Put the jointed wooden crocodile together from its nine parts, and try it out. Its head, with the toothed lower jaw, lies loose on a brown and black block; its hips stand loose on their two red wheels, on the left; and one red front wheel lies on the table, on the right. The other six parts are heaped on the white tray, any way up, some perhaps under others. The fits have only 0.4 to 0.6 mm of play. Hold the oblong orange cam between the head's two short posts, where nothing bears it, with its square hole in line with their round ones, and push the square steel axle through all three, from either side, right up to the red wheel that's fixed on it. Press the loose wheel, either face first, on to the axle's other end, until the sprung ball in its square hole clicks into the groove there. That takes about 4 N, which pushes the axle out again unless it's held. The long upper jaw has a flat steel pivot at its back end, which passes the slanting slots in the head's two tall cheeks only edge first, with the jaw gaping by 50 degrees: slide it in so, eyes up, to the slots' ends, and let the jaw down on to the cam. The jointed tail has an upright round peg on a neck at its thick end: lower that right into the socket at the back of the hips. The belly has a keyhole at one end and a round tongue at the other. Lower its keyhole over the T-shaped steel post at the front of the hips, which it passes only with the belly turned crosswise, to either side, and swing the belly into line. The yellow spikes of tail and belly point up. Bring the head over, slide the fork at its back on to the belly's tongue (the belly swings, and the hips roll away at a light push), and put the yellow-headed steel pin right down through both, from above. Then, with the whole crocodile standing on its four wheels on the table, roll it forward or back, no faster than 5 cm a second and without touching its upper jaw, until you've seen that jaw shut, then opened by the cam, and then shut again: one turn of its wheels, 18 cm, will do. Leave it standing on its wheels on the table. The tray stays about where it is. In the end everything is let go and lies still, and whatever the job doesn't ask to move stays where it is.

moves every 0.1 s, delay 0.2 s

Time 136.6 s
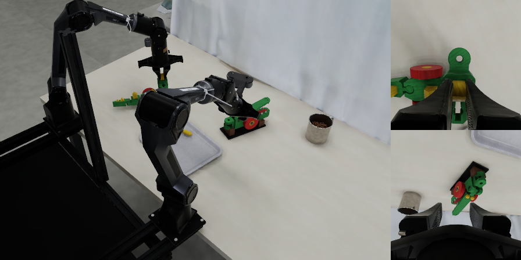C542 R537696484533580550417500556044 L469715563497598522598499521014

R501497504 L499513502502501502490
R500498504 L499510502502502502490
R500498503 L499509502502502502490
L499508502502502502490
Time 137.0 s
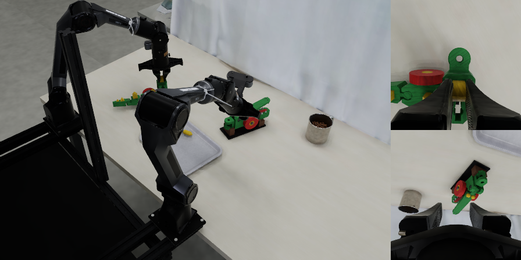C542 R537695484534579551417500556044 L469717563496597522598499522014

L499508502502502502490
L499507502
L499505501
L499502500
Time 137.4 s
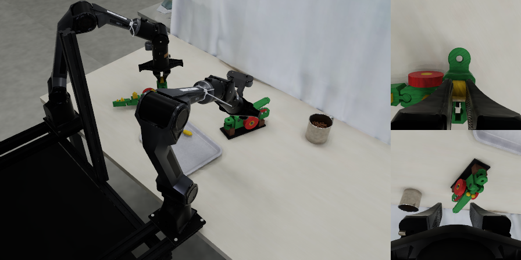C542 R537695485535579551417500556044 L468718564495597524598500520014

hold
hold
hold
hold
